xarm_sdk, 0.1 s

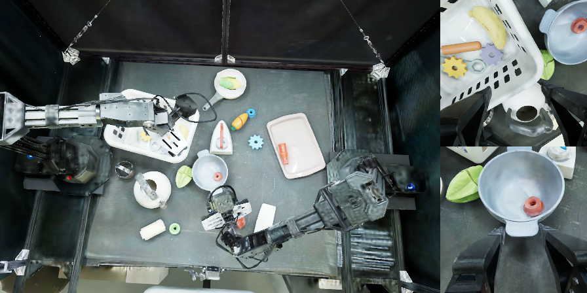R -74 -2 51, 74 34 -59, 41 -91 -1, 39. L 55 148 164, 0 -7 -100, -67 -74 5, 60. Camera -164 -11 962, 26 1 -97, 5 -100 0
right.set_servo_cartesian([-74.0, -1.9, 50.8, -179.1, -54.1, 23.7])
right.set_gripper_position(549)
left.set_servo_cartesian([55.3, 147.8, 164.1, 177.0, -2.7, -41.6])
left.set_gripper_position(840)

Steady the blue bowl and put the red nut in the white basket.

right.set_servo_cartesian([-74.1, -1.7, 50.7, -179.1, -54.1, 23.7])
right.set_gripper_position(457)
left.set_servo_cartesian([39.3, 115.7, 176.2, 175.0, -4.9, -52.6])
left.set_gripper_position(849)
